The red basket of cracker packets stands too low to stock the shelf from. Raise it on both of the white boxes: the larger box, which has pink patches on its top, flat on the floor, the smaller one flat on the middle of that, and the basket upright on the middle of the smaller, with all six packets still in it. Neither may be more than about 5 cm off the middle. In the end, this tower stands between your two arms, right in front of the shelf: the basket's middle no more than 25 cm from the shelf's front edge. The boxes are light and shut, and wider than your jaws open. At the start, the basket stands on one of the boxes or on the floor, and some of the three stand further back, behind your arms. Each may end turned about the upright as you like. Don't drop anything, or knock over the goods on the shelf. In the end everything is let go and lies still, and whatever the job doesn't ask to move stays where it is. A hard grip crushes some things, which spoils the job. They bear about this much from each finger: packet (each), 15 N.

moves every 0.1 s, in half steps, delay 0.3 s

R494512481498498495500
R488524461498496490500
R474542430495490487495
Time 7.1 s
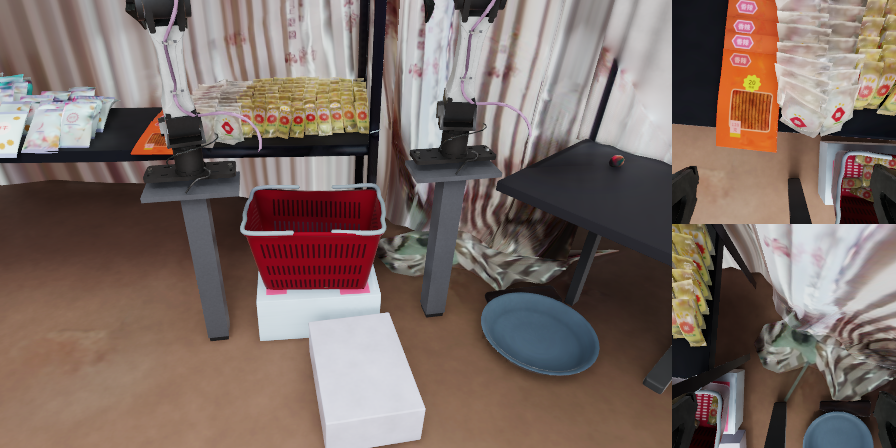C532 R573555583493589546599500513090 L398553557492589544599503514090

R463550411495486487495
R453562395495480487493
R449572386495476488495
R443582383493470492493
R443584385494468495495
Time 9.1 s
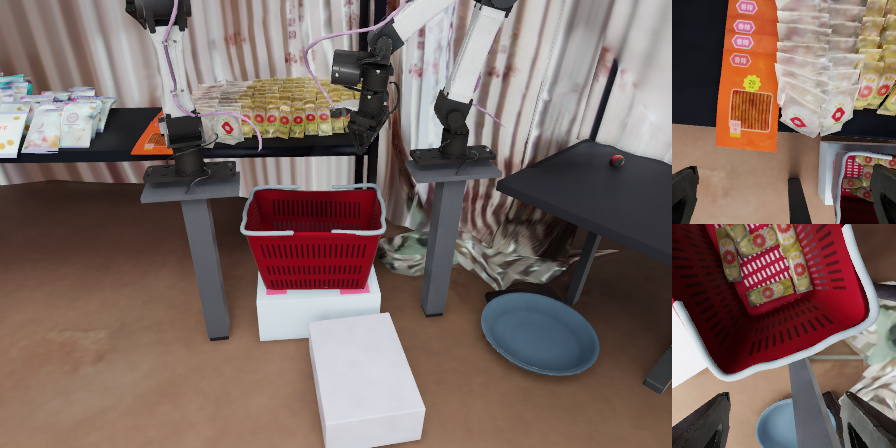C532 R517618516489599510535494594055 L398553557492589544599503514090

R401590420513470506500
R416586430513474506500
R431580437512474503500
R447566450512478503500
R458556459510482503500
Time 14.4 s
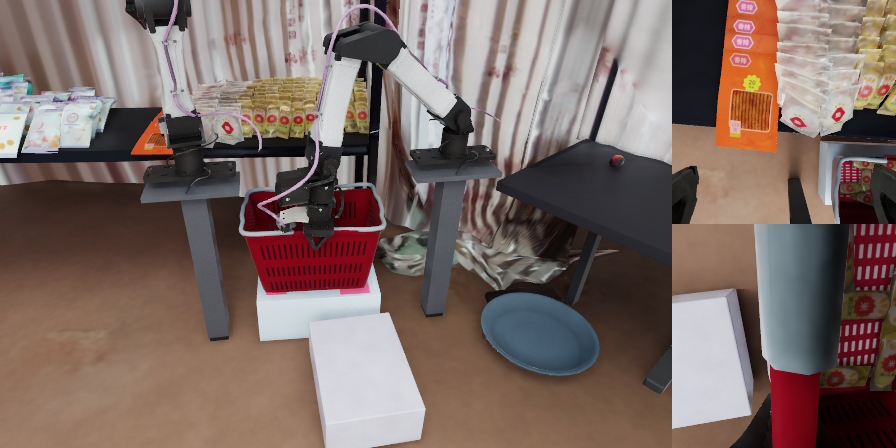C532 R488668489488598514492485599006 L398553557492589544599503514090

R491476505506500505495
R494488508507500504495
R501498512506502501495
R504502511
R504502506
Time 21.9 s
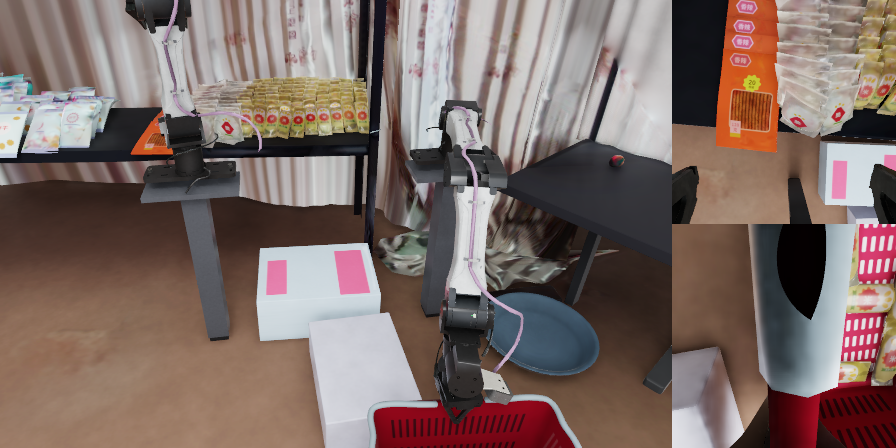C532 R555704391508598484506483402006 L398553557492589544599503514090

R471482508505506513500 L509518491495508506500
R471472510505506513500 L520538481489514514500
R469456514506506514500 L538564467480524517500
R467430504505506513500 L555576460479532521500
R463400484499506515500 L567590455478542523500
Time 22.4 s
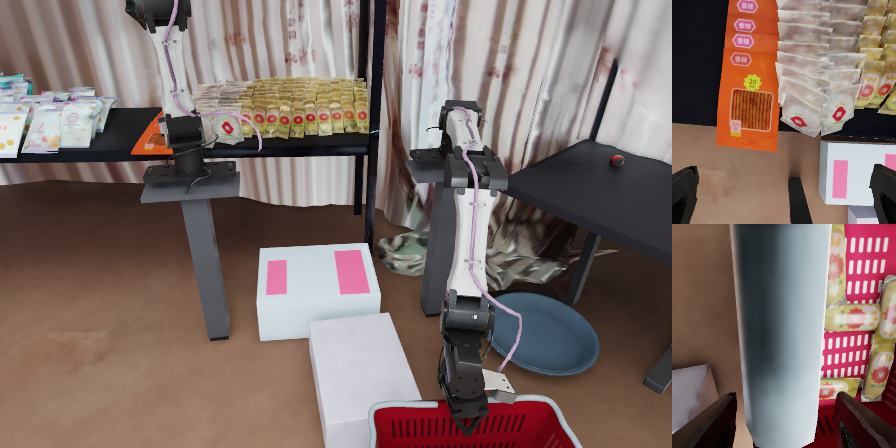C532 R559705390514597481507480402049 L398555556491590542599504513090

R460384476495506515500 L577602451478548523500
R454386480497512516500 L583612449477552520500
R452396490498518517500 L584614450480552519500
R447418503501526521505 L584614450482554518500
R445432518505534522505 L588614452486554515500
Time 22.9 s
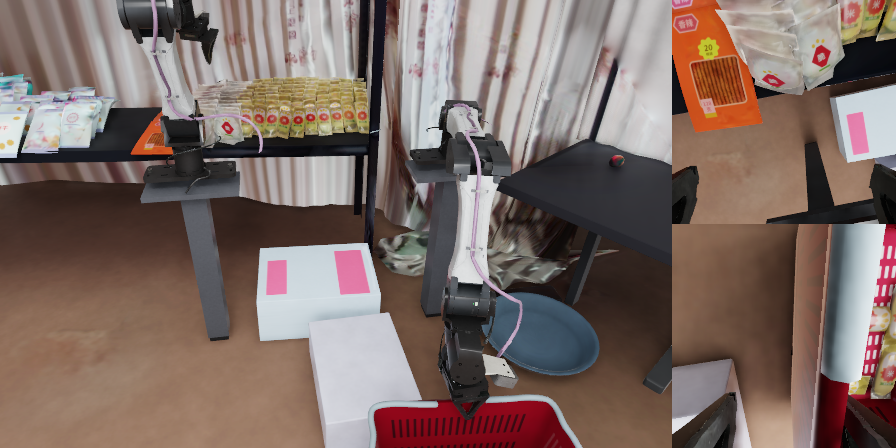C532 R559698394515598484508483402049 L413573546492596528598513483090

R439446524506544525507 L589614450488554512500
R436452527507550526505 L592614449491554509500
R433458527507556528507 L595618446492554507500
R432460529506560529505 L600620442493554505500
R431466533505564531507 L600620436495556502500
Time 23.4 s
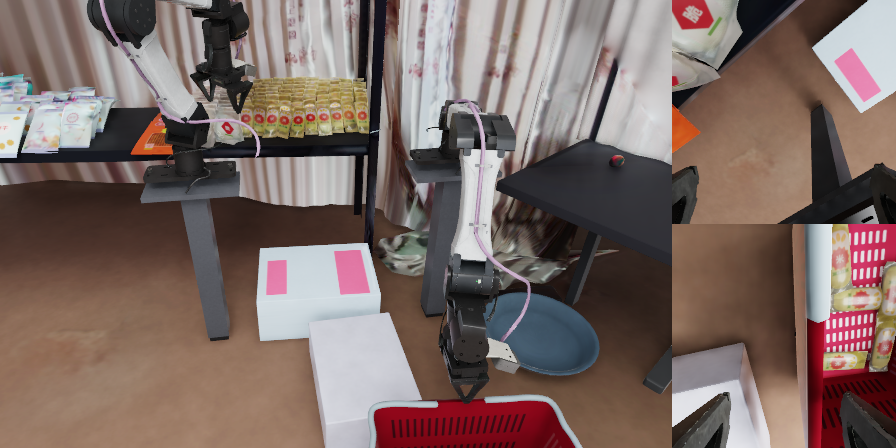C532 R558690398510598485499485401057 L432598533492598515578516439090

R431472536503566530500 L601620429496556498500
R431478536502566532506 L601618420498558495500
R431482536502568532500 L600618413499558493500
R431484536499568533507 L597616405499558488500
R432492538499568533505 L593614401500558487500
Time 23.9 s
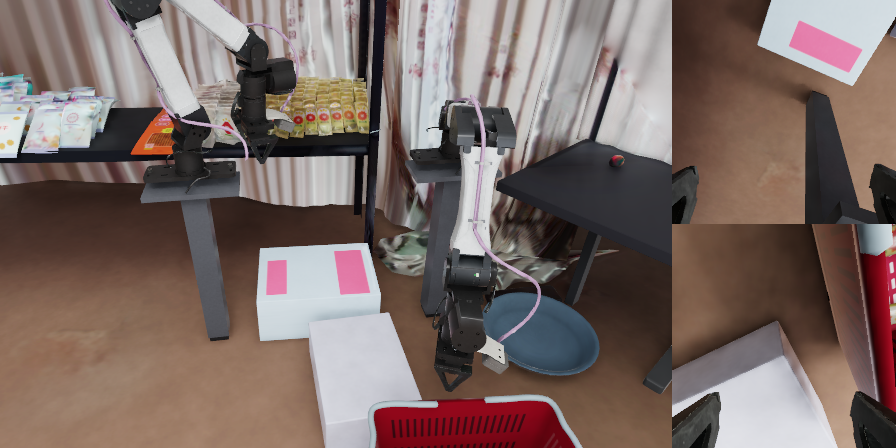C532 R553691408498599490471490405067 L450623518490599511540514409090

R433500550502568532507 L586612397501558485500
R434506553504568533505 L581612393500560482500
R435518564504566533507 L579610394501558480500
R438526577507566532500 L583608394501558476500
R439530584508566533506 L581606393502560472500
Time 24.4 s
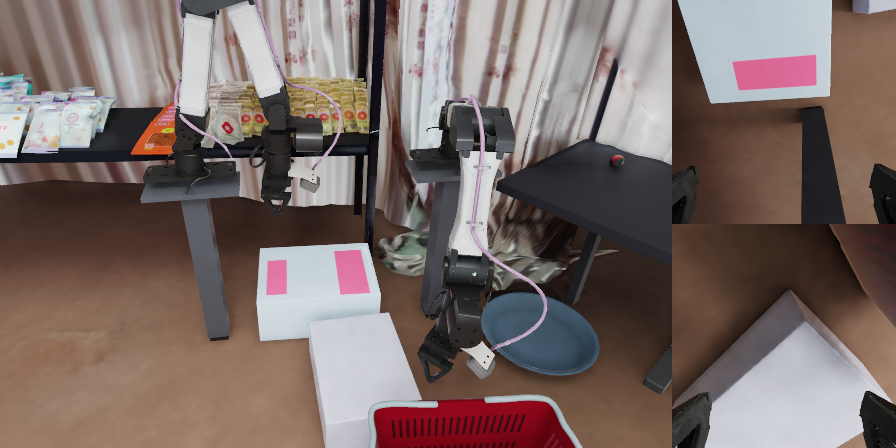C532 R548693414486599493443486419077 L464647497494599513493512401090

R438526581507566532500 L575608392502562472500
R439522575504564533505 L567608395506562470500
R440520573503562535500 L562608397507560468500
R442520574503562535500 L558606399508560466500
R443520577502562537500 L556606398507560463500
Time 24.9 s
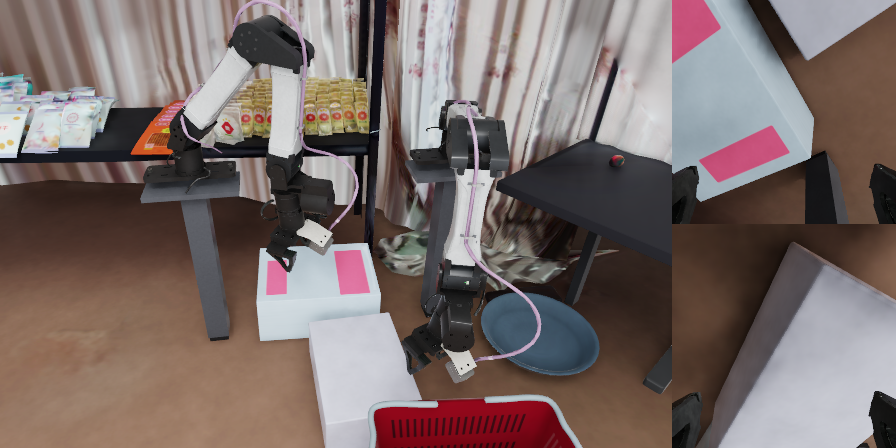C532 R544701425477597501421481442086 L476671475509599513454515413090

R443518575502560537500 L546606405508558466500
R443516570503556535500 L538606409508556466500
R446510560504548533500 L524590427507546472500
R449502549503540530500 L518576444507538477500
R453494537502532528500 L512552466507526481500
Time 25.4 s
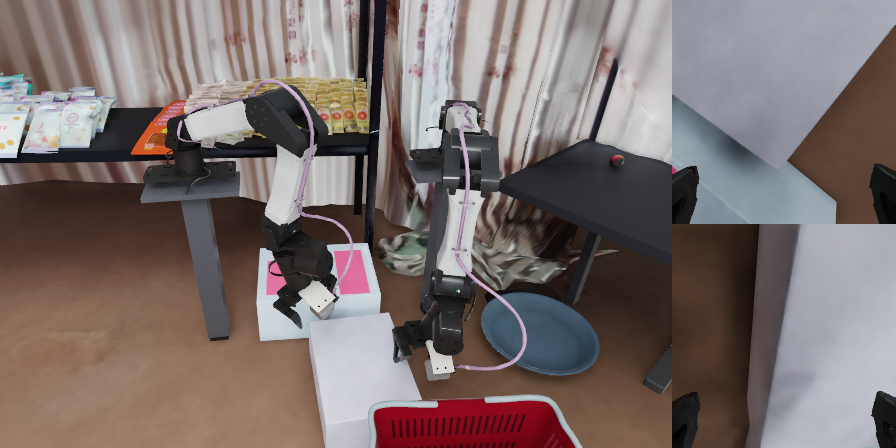C532 R541708435470595509409474467088 L485693456530595507429528435090

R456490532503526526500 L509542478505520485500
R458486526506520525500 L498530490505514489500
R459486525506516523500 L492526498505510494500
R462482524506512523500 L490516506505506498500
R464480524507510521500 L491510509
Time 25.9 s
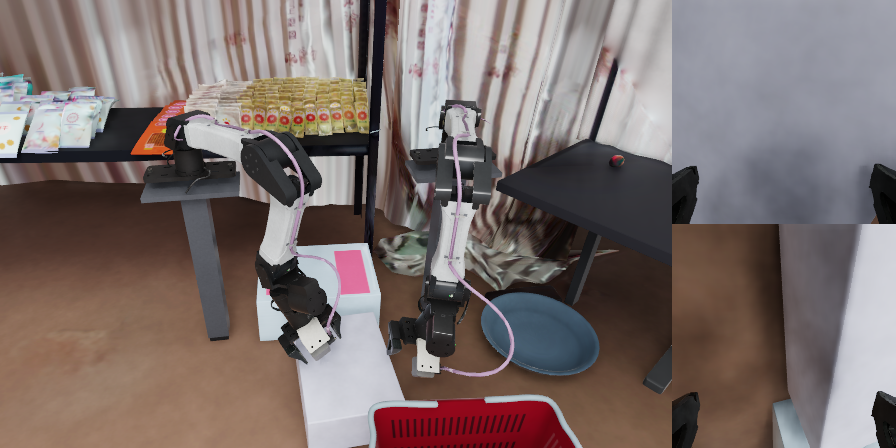C532 R539713443467593515406469487088 L490709442545589499420540455090

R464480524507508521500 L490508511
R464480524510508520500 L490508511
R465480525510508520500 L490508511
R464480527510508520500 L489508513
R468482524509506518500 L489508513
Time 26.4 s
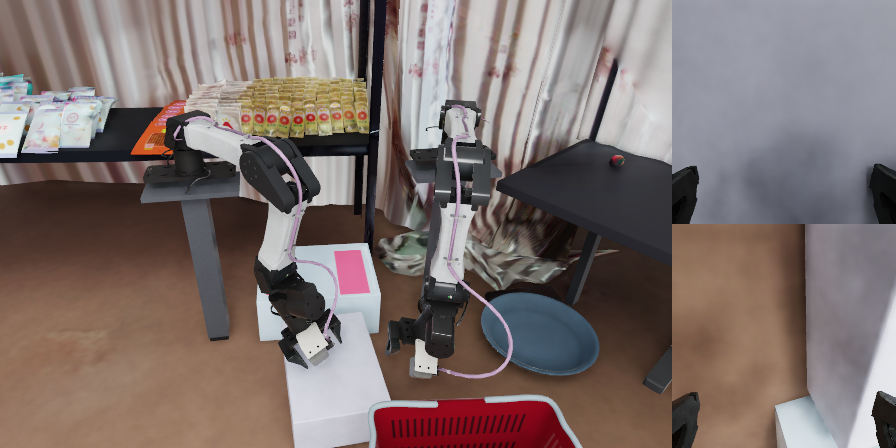C532 R538713443466593515406468490088 L491711441547588498419542458090

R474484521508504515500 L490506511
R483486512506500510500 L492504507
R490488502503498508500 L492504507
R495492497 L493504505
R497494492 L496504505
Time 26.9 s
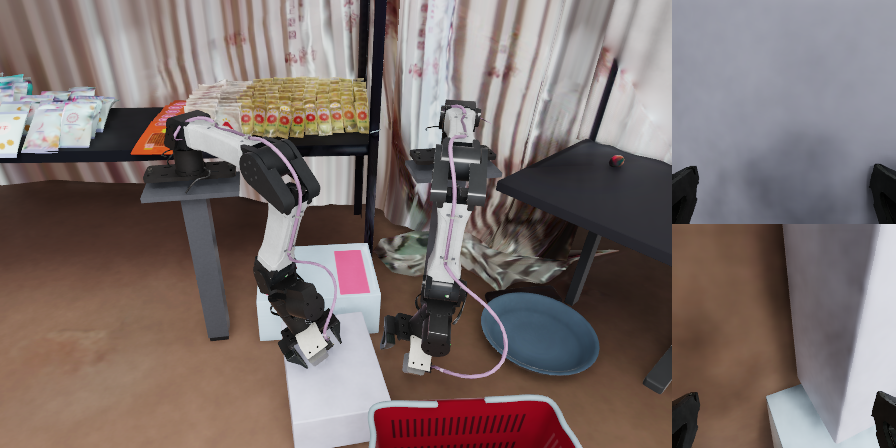C532 R535712446461590519408462492088 L490711441547588498419542459090

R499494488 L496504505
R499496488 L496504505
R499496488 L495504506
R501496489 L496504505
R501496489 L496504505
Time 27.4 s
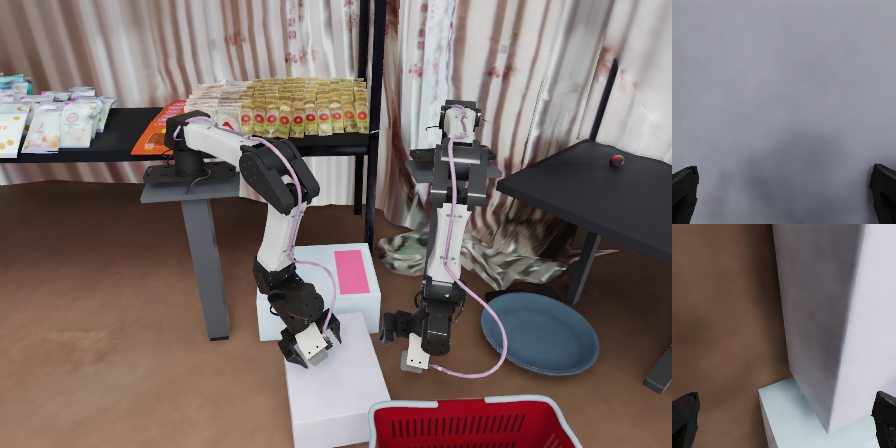C532 R534711448459589521409460491088 L490711441548588498420543459090

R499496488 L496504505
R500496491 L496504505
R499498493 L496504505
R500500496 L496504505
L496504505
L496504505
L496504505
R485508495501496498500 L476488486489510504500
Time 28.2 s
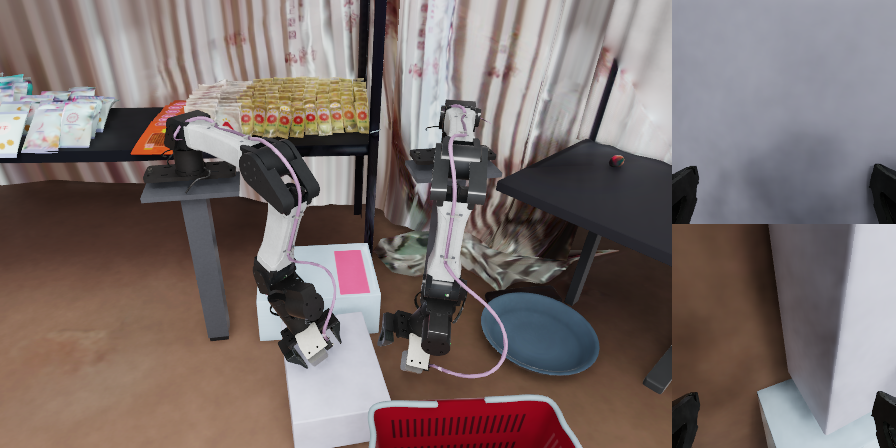C532 R533711447458589520409459491088 L490711441548588498420543459090

R468512493498494499500 L458472468478522505500
R452518494498494499500 L437474465473530505500
R441526502 L441472451471534499500
R441530511 L465490445474534490500
R446538520504494500500 L474512454480532486500
R458542535508494497500 L478534476488528488500
R468542542511494496500 L486542487494522490500
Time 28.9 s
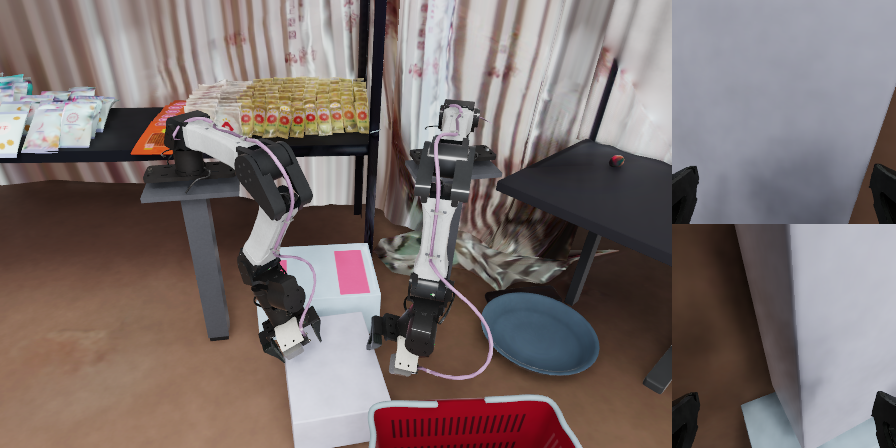C532 R525711443458589517409459492088 L477711443542590489413536468090

R475542537510496498500 L516528477491516491500
R477544524507496499500 L538512467488510492500
R478540518 L552498466486504493500
R480534519504500500500 L549498477488500497500
R478524518504502502500 L544494488490498497500
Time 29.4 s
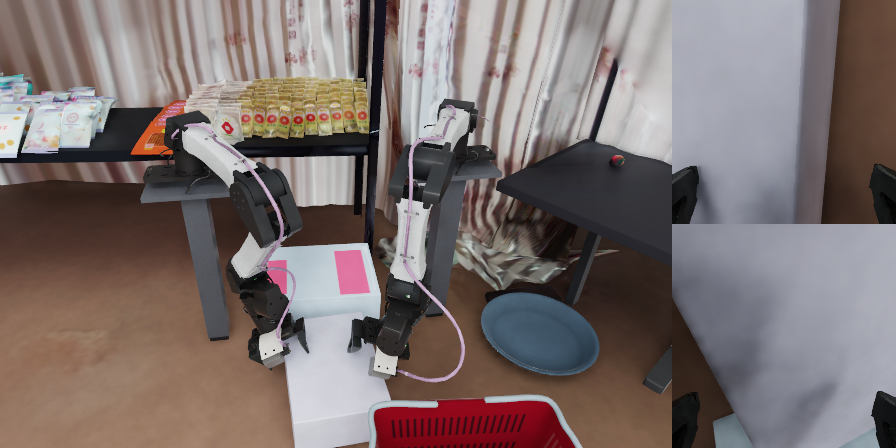C532 R516714444459589517409459491088 L470720445542589483410539480090

R475520515503502504500 L540488491493498496500
R470512507500502509500 L545482484493498492500
R461506499497504516500 L555476482490494488500
R455502496493506519500 L559472480491494487500
R449498491491508522500 L566466479491492482500
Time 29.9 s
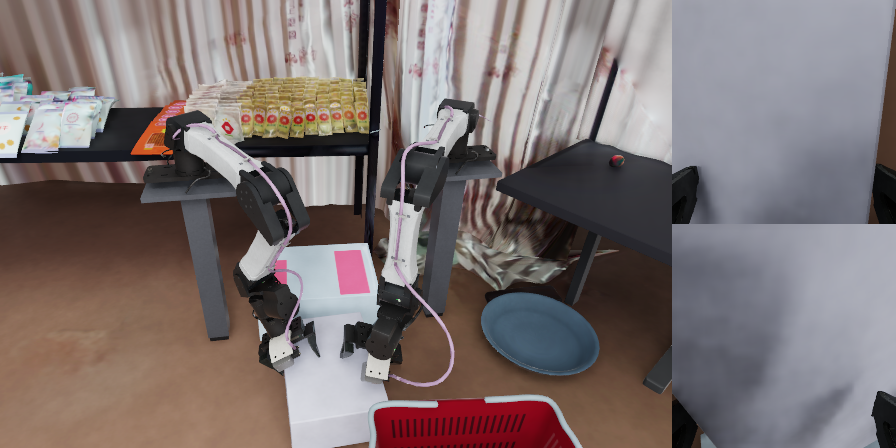C532 R511716443459590516409460490088 L477721442546586479411542480090

R449490491491506522500 L566460479491492482500
R449484491491506522500 L566454479491492482500
R450474493492508521500 L566442479491492482500
R452462494492508521500 L568430475489490481500
R456452490495508520500 L573422469487492480500
R461446479493506519500 L579416456486492478500
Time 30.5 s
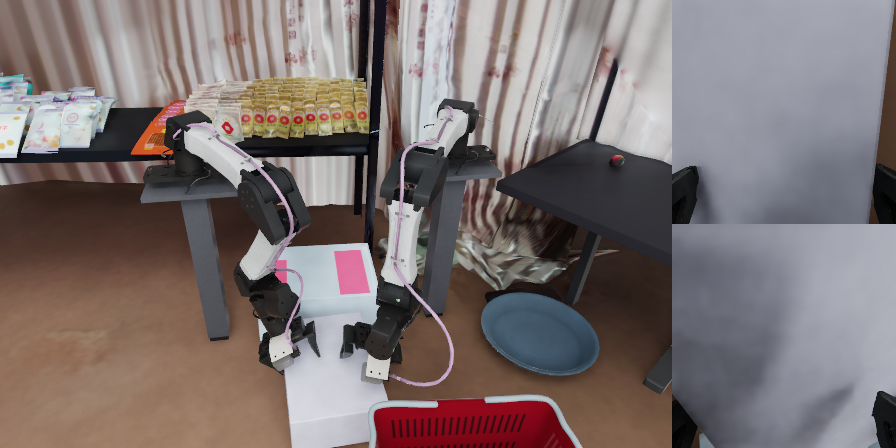C532 R511716443459590515409461489088 L477720443545587478411541481090

R464450474493504519500 L583420449485494477500
R468456475494504517500 L585424448483494476500
R469466476494504517500 L585432448481494475500
R468474478494504517500 L585438448481492475500
R468476480494506517500 L585440448481492475500
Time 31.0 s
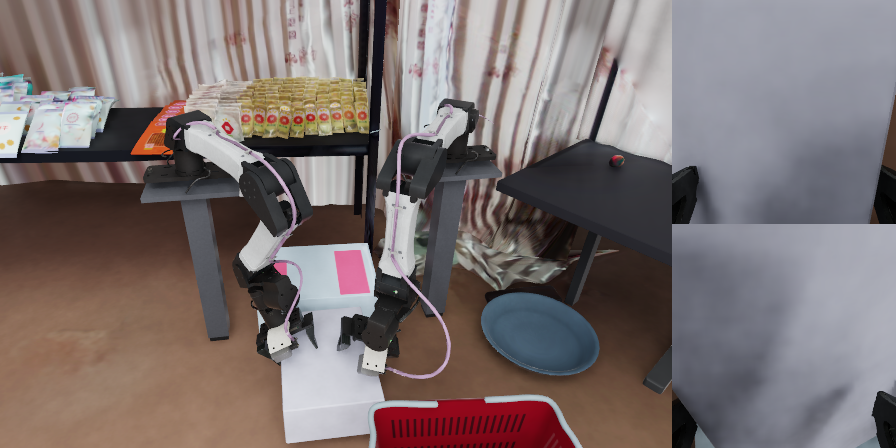C532 R510712444458590516409459491088 L476716446543588482410540482090

R467476482494506517500 L586440446481492475500
R468476480494504517500 L586440446481492475500
R468478480494504517500 L586440446481492475500
R469478482494504517500 L580444450481492475500
R468480484495504515500 L576448453481494475500
R464480487495506515500 L573450455481494475500
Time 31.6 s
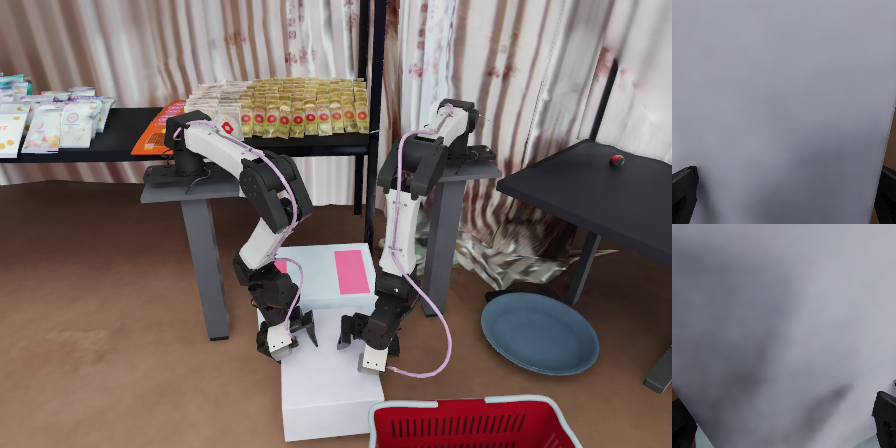C532 R510710444458590515409459491088 L476715446543589482410540482090

R462480486495506515500 L573450455483494476500
R463480484495506515500 L573450455484494474500
R465480485495506515500 L573450455484494474500
R473460491497508514500 L578428454484494474500
R482440496502510514500 L584406452484496474500
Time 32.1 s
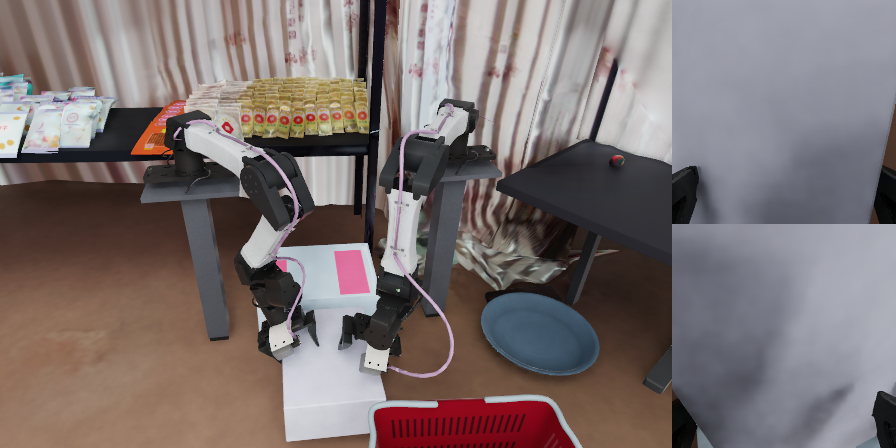C532 R510710444458590515409459491088 L477714445542589482410539482090

R493410496502512514500 L593376452483496472500
R499394493502512514500 L598358450481500471500
R500378496498512517500 L605336453479502470500
R497370496497514519500 L611322459476506466500
R490376511489516522500 L617316479475510461500
R483386521484516523500 L624316496474516454500
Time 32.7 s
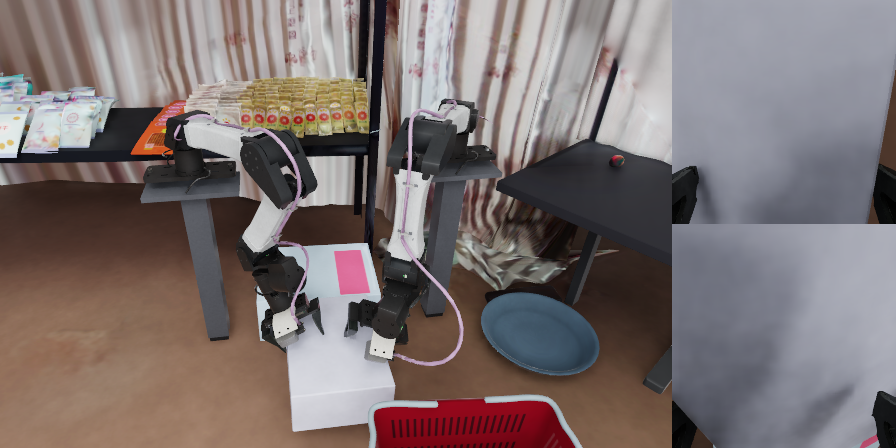C532 R514698444459590518409460493088 L480701444544588481410540481090

R474414554484518523500 L624344538479516452500
R465438572486520524500 L624364565482516451500
R452460584486520524500 L615392587487514449500
R444472588486518524500 L610406598490516448500
R433476583487516527500 L598420599491518449500
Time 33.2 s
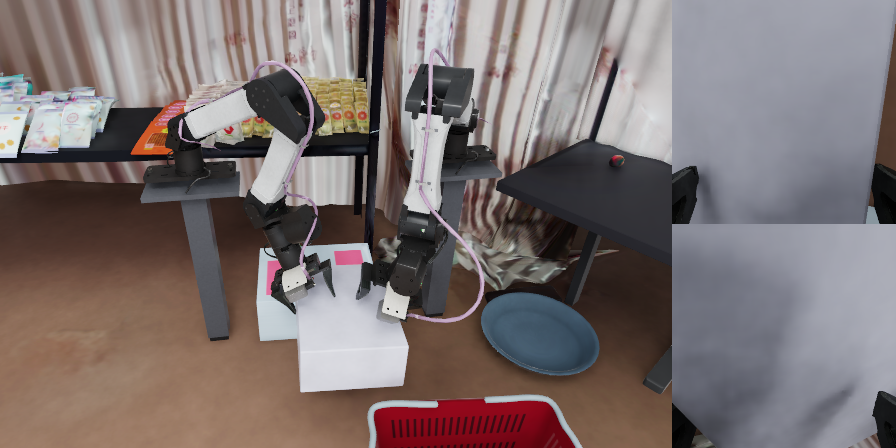C532 R521677451459590518409459499089 L487679452543586473410540483090

R426478575486512529500 L590426602493520450500
R416482568486508529500 L578434605495520451500
R405486567485506531500 L567442608496518454500
R396490567487502531500 L563446613498516454500
R389494568489500532500 L560448618500512453500
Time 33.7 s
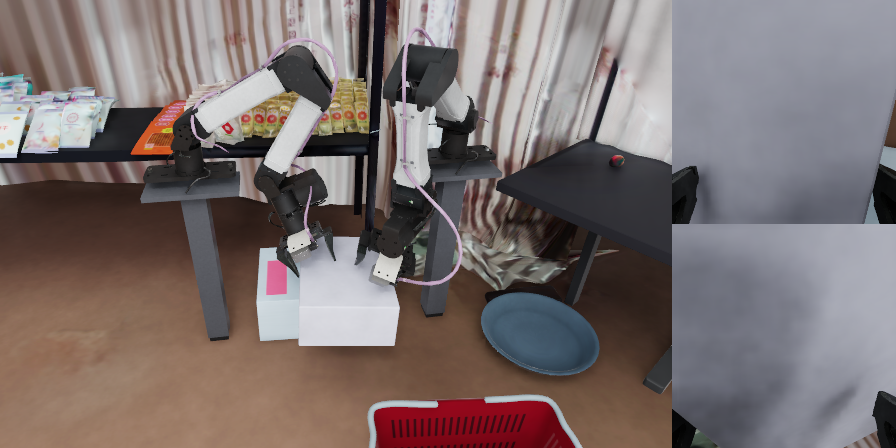C532 R521674477462590523409459508089 L486676480543586474410539481090

R380498568490494531500 L549454615500506453500
R375502568491492531500 L540460613500500453500
R359500556490488535500 L528470594500494455500
R344496542490484539500 L512478575500490460500
R337496525489484546500 L508492546496490462500
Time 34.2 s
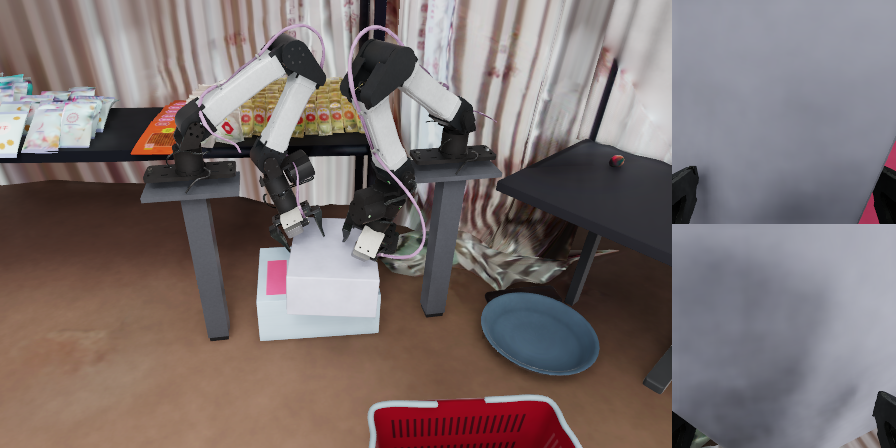C532 R514675500465590527409460515089 L479677507545587479412539473090

R334498517490486548500 L507500526493492465500
R354506498490488548500 L531504510493500465500
R374510485489492546500 L553502506493506463500
R391506472488492543500 L571496501497512461500
R395502464487494545500 L574490498497514461500
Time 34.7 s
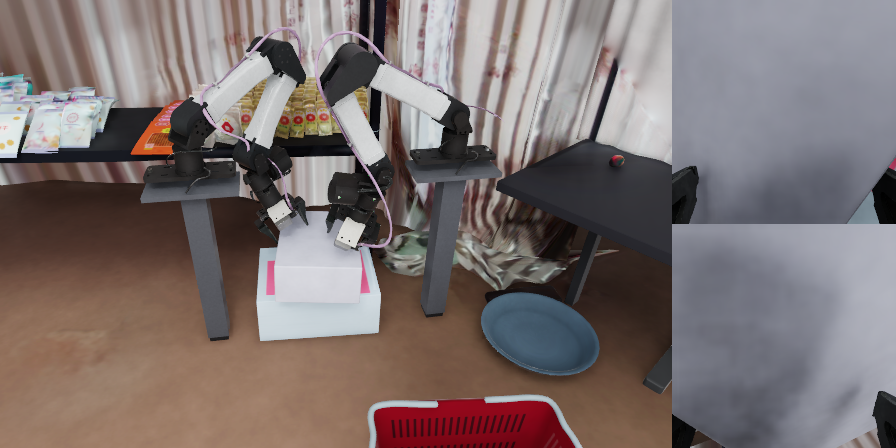C532 R504680516466590528409461514089 L467681522548587491418540458090

R396494463485496544500 L572482495495514460500
R398494463486496542500 L573478496495514460500
R398488463485496544500 L573476496494512462500
R398486463485496544500 L572476498494512462500
R396486463483496543500 L572476498494512462500
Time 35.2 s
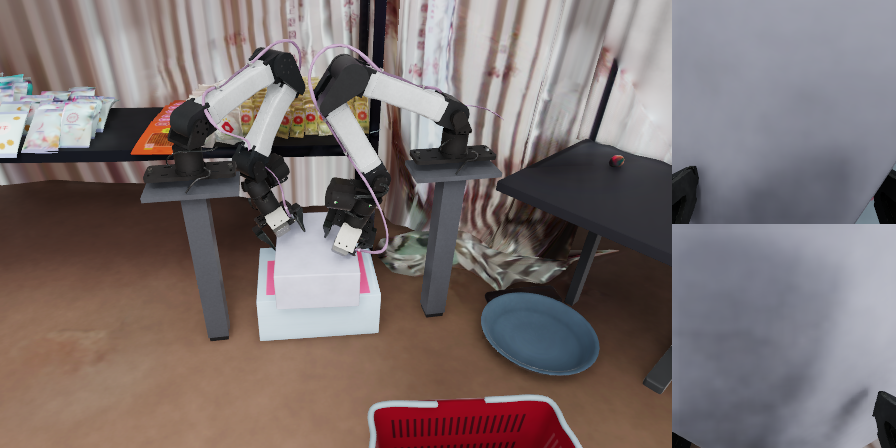C532 R503684518465589529409461512089 L466686522547588491418540458090

R396484463483496543500 L572476498494512462500
R396484463484496541500 L572476498496512462500
R396484463484496541500 L572476498494512462500
R396484463484496541500 L572476498494512462500
R396484463483496543500 L572476498494512462500
R438490467488496530500 L550472484491510469500
R479496474490494515500 L529468472485510475500
R510500480492494503500 L511466463483508480500
R539504488495494493500 L496462458480508486500
R544502492496496489500 L483466463483504494500
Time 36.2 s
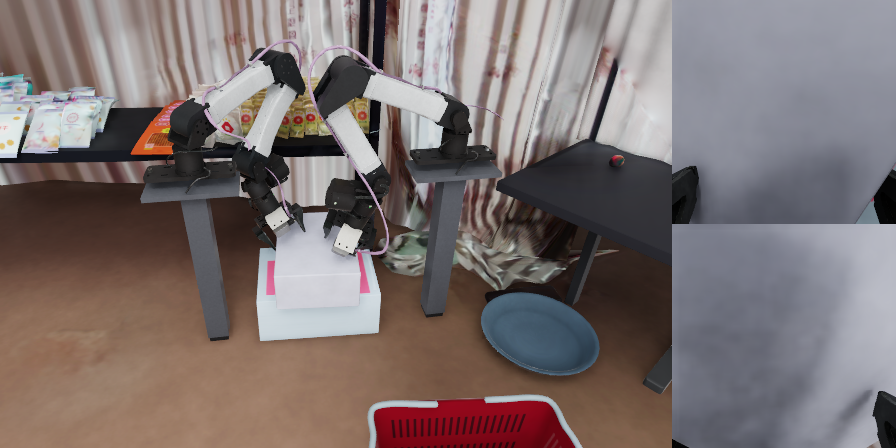C532 R503685518465589529409460511089 L467686522548587491419540458090

R546500496497498488500 L473474469486502502500
R559496480500492478500 L458476457477500515500
R572496462504484469500 L446472447470500530500
R580492428503470462494 L443452448466498537500
R589492410506460456494 L441438447466496541500
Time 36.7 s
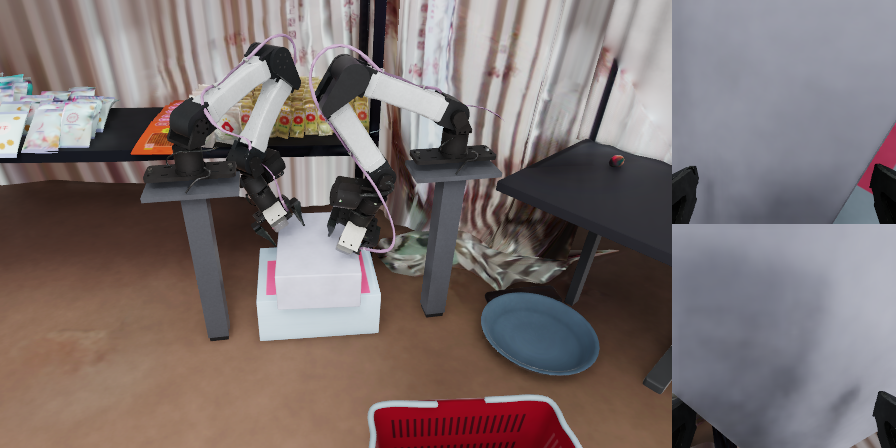C532 R505683518464589529409460511089 L466682522551585491420543458090

R593496392505450453491 L440424449466492541500
R595502379505444453494 L440416446468490542500
R599510370504438451491 L439410443468490542500
R597514365502436450494 L439406443468490542500
R602518368502436450492 L439404443471488541500
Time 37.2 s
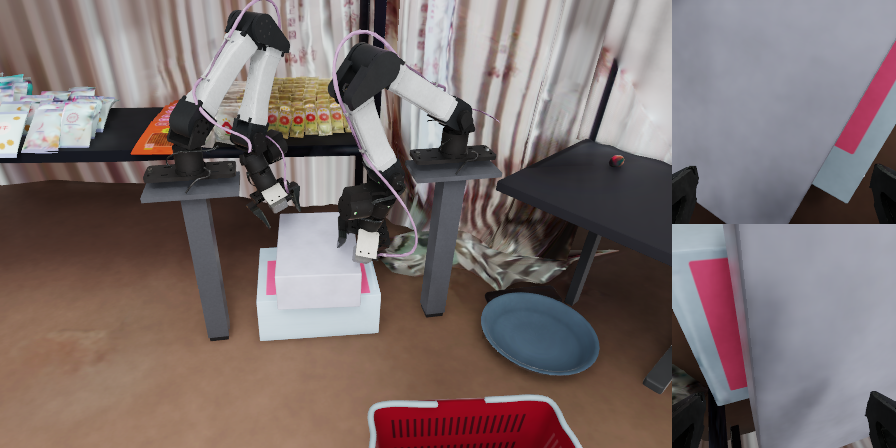C532 R511677498468592523406471484080 L463669526539591491417531454090

R606522374505434449495 L435404437471488541500
R611524378505430449492 L439402439474488539500
R612524381507428450494 L441400442475488537500
R616528390507426450491 L440396442478486536500
R620536396508426451494 L440394442481486535500
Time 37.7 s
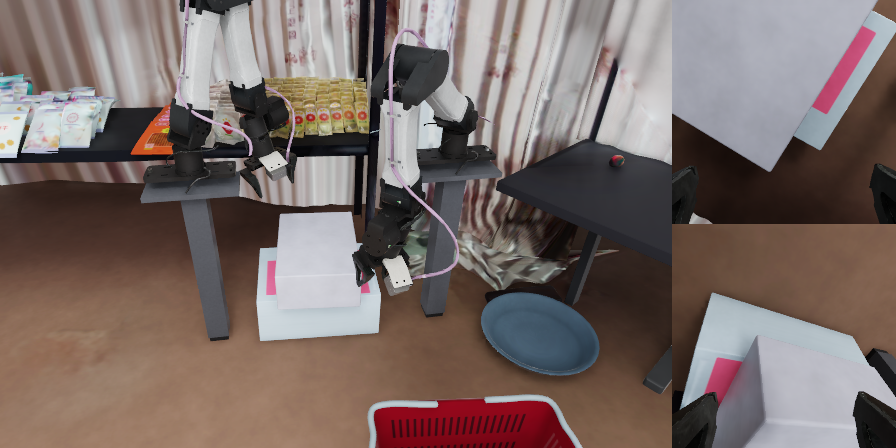C532 R519677463474596508419483444068 L458647529527596495417520447090

R625544408510424452492 L437392438484486532500
R626548415512422452494 L436392435485486531500
R624550414509422455494 L437392438490486526500
R621550412505424458500 L440392440492486521500
R614552422503430462500 L447400445494486517500
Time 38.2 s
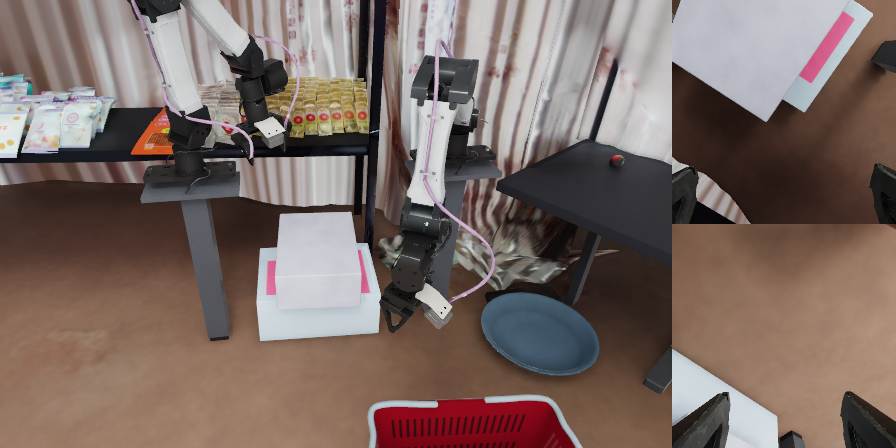C532 R531677427487599492450486414055 L454624529517599502421515441090

R608556435503434466500 L454408449496488513500
R595560455505444471500 L462426455495490511500
R586562471506452474500 L469438458495492506500
R573560496509464478500 L476456464493496505500
R564558509511474478500 L483468467492498503500
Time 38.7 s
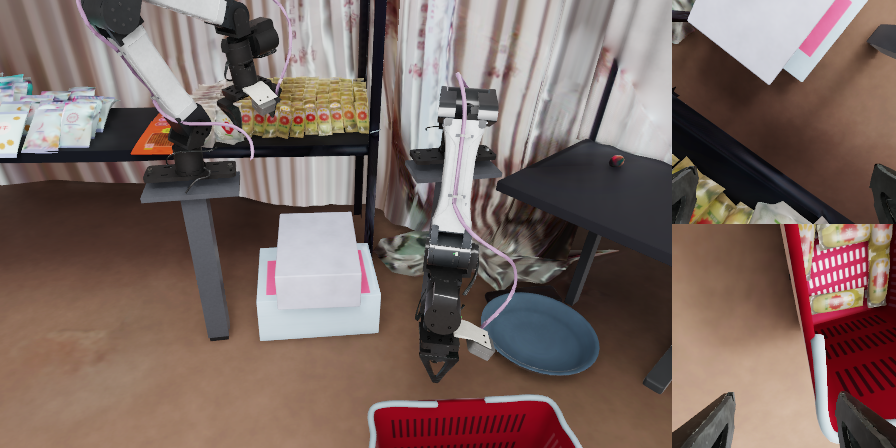C532 R544679400501598481485481403051 L449603527514598513425519437090

R553554528514482480500 L488484470489500504500
R547550536514486480500 L491494469489502504500
R545548544516490481500 L493500470487502505500
R545548544515490483500 L494500471487502505500
R543548543515492483500 L493500472488502503500
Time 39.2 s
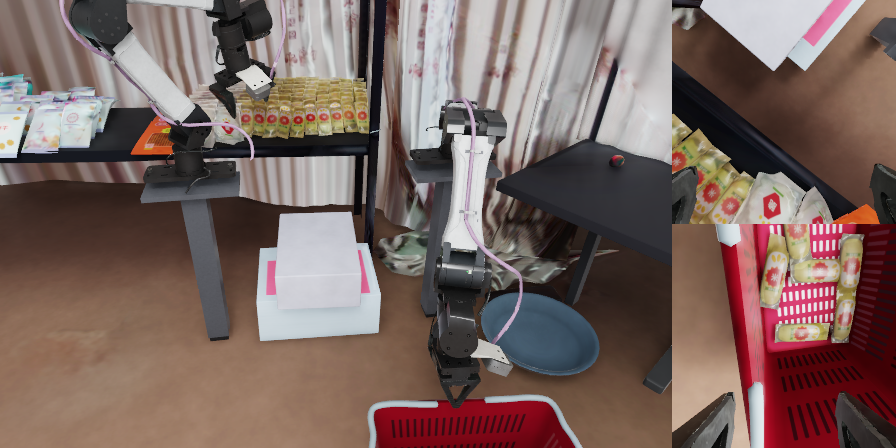C532 R550681387507597477503477403051 L446593526514597519427523435090

R543548543515492483500 L495500473488502503500
R539542539512492484500 L495500478488502501500
R529526527509494486500 L500500482491500500500
R515508510504498493500 L502502487494500499500
R505496498 L501502494
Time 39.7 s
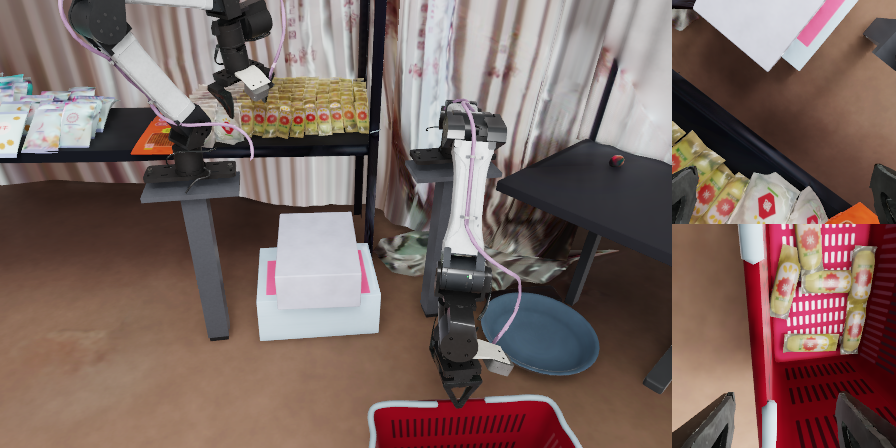C532 R553685391511598481505480402051 L445593524512598517427520435090

R501496494
R498496495
R498496495
R497498496
R497498496
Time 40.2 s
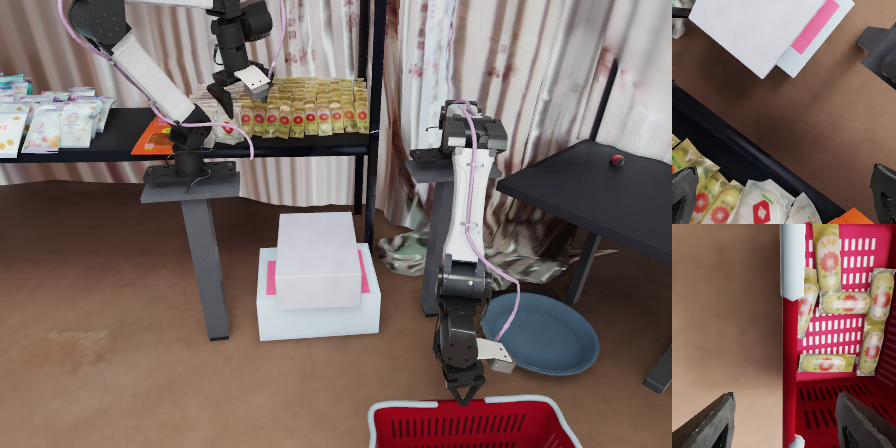C532 R556688394516597484506483402051 L446593522513598514427519435090

R497498496
hold
hold
hold
hold
R500516500
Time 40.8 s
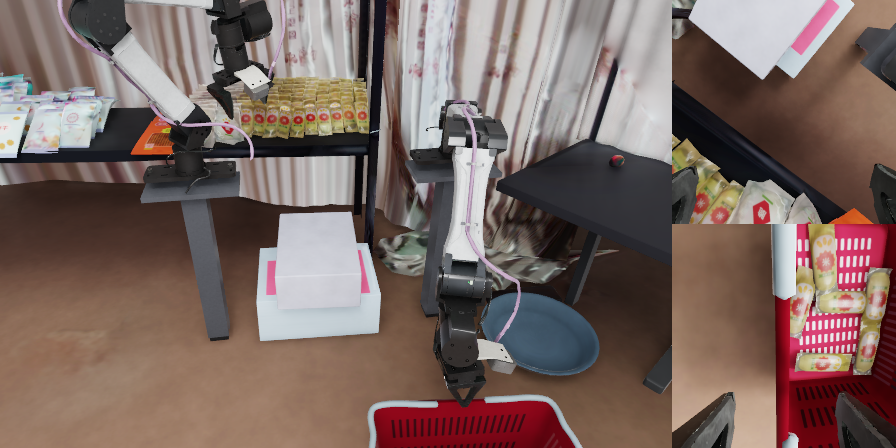C532 R556687393516597484506483402051 L446593522513598514427519435090

R501532498
R504554495
R508574502
R509578504
R508570502
R504552495500502500491
R502540492499502502491
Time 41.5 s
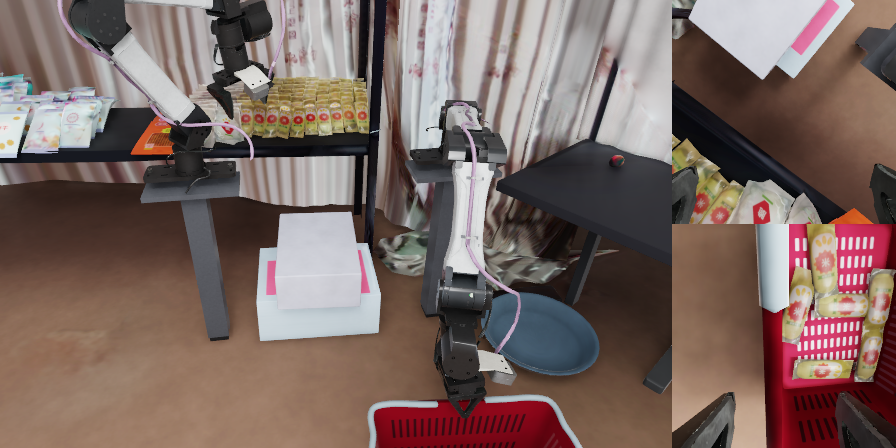C532 R556695391516597483506482402051 L446593522513598514427519435090

R499524497499502502460
R500514504502500501460
R500510509502500501476
R499508502499500502495
R499508502499500502495
